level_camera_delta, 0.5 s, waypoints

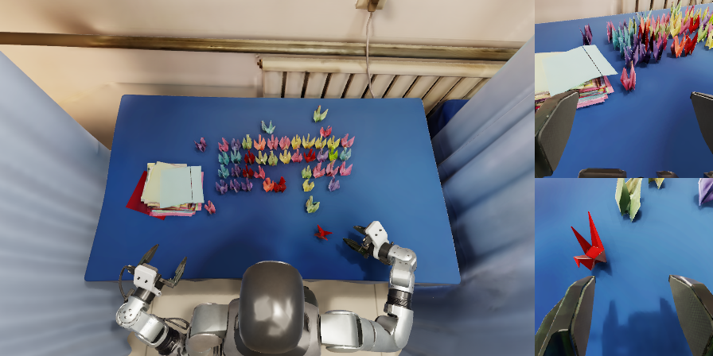R 276 960 173, -65 56 52, 71 20 68, 50. L -251 866 100, 38 27 88, 92 -2 -39, 82. Camera 1048, 1 94 35, 100 -2 0

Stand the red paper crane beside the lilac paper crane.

R479517478500477508499 L500500500
